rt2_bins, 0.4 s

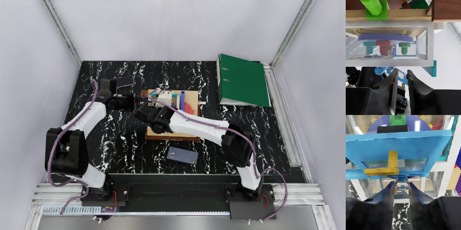R 290 60 142, 73 -5 -68, -8 -100 -1, 22. L 342 126 188, 37 -72 -58, 82 -4 57, 16. Camera -178 10 968, 51 1 -86, 0 -100 -1

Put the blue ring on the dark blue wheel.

0 128 128 128 129 128 128 224 127 128 127 128 129 128 208
